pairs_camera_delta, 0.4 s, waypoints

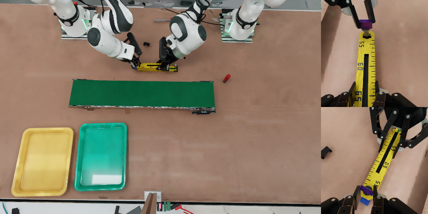R -129 -257 1086, 41 7 91, 43 87 -25, 26. L -14 -244 1136, -59 26 76, 0 -95 32, 35. Camera 1036, 1 -32 -95

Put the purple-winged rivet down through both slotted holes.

R: position x=+2 y=+1 z=+4 rotation rx=+0.0 ry=-0.2 rz=+0.2 grip=-26 | L: position x=+0 y=+2 z=+8 rotation rx=+0.3 ry=+0.5 rz=-0.2 grip=-34
